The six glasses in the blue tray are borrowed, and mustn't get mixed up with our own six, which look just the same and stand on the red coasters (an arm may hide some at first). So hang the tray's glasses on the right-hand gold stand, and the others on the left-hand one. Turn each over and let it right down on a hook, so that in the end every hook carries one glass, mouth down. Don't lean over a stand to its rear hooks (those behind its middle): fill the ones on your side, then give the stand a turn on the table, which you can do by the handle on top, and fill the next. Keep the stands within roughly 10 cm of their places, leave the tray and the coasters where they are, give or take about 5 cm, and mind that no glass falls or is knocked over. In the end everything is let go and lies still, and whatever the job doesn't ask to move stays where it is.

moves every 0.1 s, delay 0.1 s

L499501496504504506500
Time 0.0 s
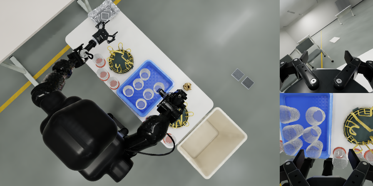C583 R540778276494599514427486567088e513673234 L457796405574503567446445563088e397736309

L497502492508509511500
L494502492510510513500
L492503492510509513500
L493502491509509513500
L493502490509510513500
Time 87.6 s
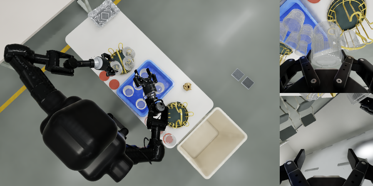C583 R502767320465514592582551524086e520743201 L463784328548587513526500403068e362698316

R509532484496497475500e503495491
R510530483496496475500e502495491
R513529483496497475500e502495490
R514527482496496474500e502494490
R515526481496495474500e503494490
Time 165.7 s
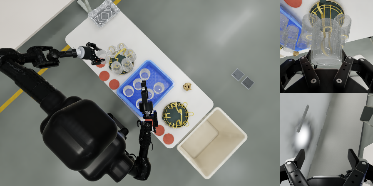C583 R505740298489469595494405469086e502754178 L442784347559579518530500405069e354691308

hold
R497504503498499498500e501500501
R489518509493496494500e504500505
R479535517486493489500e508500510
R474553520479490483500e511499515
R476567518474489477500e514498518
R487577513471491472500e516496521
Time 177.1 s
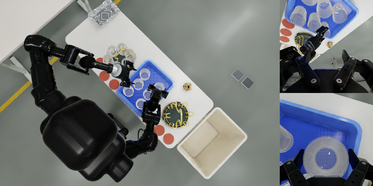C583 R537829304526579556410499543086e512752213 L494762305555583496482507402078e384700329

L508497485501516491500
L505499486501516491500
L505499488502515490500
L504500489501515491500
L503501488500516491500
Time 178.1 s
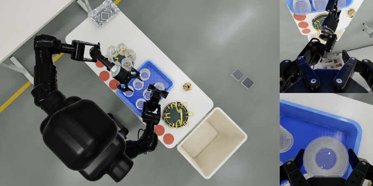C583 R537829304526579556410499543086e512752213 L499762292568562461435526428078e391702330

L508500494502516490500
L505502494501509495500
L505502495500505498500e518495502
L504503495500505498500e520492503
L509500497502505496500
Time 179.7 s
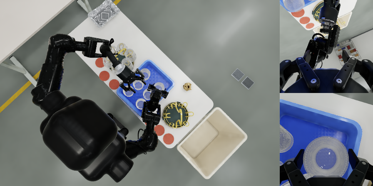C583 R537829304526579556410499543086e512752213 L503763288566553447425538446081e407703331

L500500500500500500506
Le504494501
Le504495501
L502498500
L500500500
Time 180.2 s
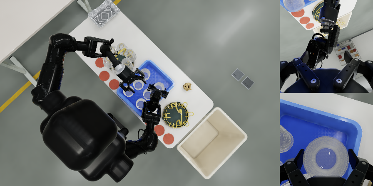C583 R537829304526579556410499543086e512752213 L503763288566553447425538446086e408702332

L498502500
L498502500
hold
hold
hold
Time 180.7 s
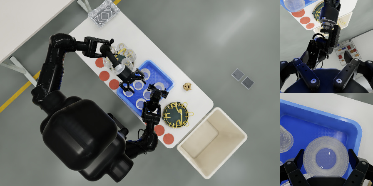C583 R537829304526579556410499543086e512752213 L503764288566553447425538446086e408702332

R500500500500500500473
R500500500500500500473
R500500500500500500482
R500500500500500500481
R500500500500500500481
R500490500
R500479500
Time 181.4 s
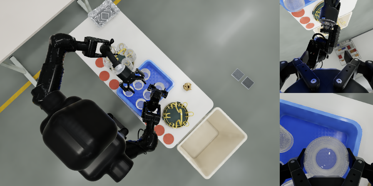C583 R537828304526579556409500542079e513751213 L503764288566553447425538446086e408702332

R502467500502498499490
R503462501503497498490
R501463499506492497490
R498465497510487496490
R497467490511485494490
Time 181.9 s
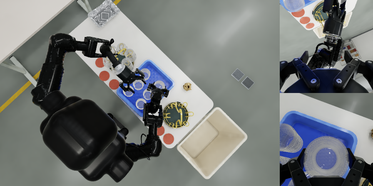C583 R536812304522574563406499533079e518747205 L503764288566553447425538446086e408702332

R493470487510485495490
R489469485510486495490
R488468483510486495490
R485469480510485496490
R485469478510485495490
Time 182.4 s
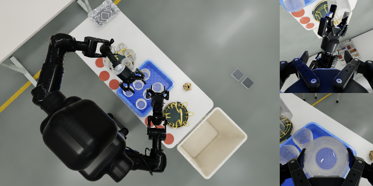C583 R530795298507558581400504506079e522737189 L503764288566553447425538446086e408702332

R483469476510486495490
R483467476510486495490
R482467478510485495490
R482467479510485496490
R481469481510486496490
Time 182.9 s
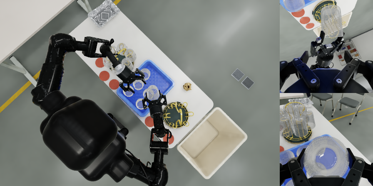C583 R519778287486542590403513479079e522726175 L503764288566553447425538446086e408702332

R482470484510486495490
R481473490510485495490
R482475496511485496490
R482477506508489497490
R481478515506493497490e507498510
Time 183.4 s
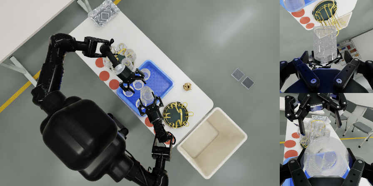C583 R509765282464528589413525458079e521720171 L503764288566553447425538446086e408702332

R478478518504496499490e507496510
R478481517
R481483515
R484485512
R492491507
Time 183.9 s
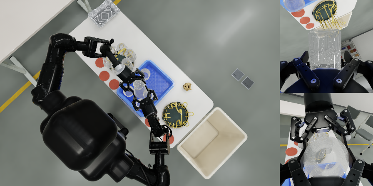C583 R499757289461526588415528454079e523720175 L503764288566553447425538446086e408702332

R498494503
R501497501
R501497501
R501497501
R501497501
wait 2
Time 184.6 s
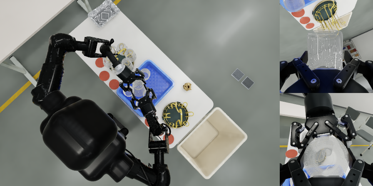C583 R498755290460525588416528454079e524720176 L503764288566553447425538446086e408702332

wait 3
L500499500500500500468
L500499500500500500468
L500500500500500500479
L501500500500500500482e503496501
L501500500500500500482e503496501
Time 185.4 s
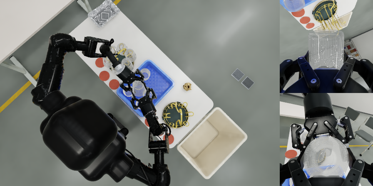C583 R498755291461525589415528455079e524720176 L503763288566553446425538446074e408701332

L501500501500500500482
hold
hold
hold
R499501500500500500514
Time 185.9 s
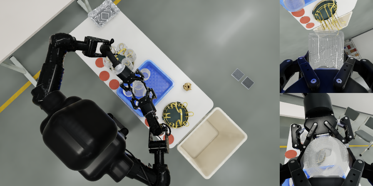C583 R498755291461524589415528455079e524720176 L503763288566553446425538446074e408701332

R499501500500500500509
R500501500500500500507
L501498498
L500498498
hold
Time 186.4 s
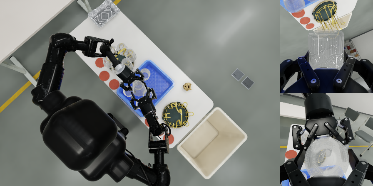C583 R498754291460524589416528455086e524720175 L503764289566553447425538445074e409701332

hold
R502499495
R505498489
R506497487
R506496488
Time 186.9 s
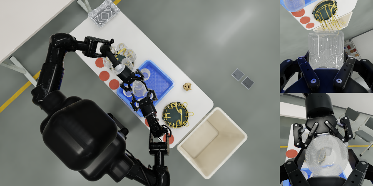C583 R499754288461524589416528455086e523718174 L503764288566553446425538446074e409701332

R504497491
R504498492
R504497491
R504498491
R504498493
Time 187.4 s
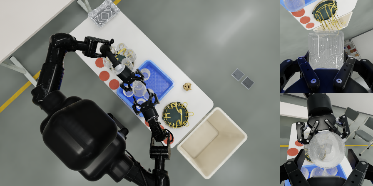C583 R501753283461524589415528455086e522715170 L503764288566553446425538446074e409701332

R503498494
R503498494e500490498
R503499495e500491499
R503499496
R503499496
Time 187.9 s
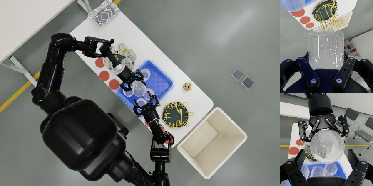C583 R502752281460524589416528455086e521711169 L503764288566553446425538446074e409701332

R503499495
R502500495
R502500496
R502500496
R502500497
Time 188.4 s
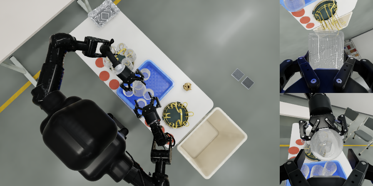C583 R503752279460524589416529455086e521710168 L503764288566553446425538446074e409701332

R502500497
R501500497
R501500497
R501500497
R502500497
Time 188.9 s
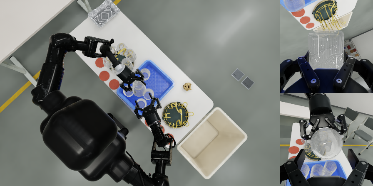C583 R503752278461524589416529455086e520709167 L503764288566553446425538446074e409701332

R502500497
R502500497
R501500497
R501500497
R501500497
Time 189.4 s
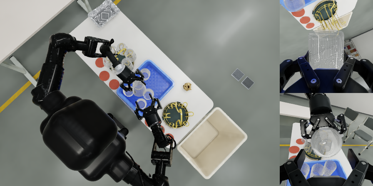C583 R504752277461524589416529455086e520708167 L503764288566553446425538446074e408701332

R501500498
hold
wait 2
L500500500486488512490
L501500500471476524490
L496503499466473529490
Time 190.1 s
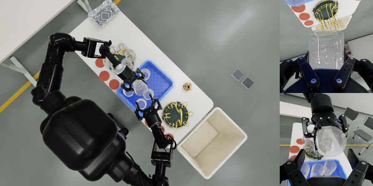C583 R504752276461524589416529455086e520708167 L504763289567553447430520432074e406700332

L494503498465473529490
L496501498466473528490
L496501498466474528490
L496501497466474528490
L497501497466473528490
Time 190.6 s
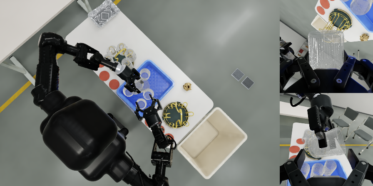C583 R504752276461524589416528455086e520708167 L504763289566553447483442420074e397700332

L496500496466474527490
L497499496466474527490
L498499496466474527490
L499498495466474527490
L500497496466473527490
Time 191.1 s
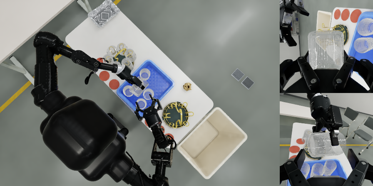C583 R504752276461524589416528455086e520708167 L503764289566554447552417480074e394698332

L501496495465473527490
L502497495465473527490
L503497498466473527490
L504497498481486515490
L504498499496498502490
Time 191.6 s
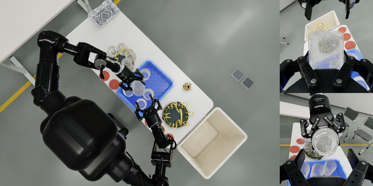C583 R504752276461524589416528455086e520708167 L502764289566554447575461553074e399697333

L502499499
L502499499
L502499499
L502499499
hold
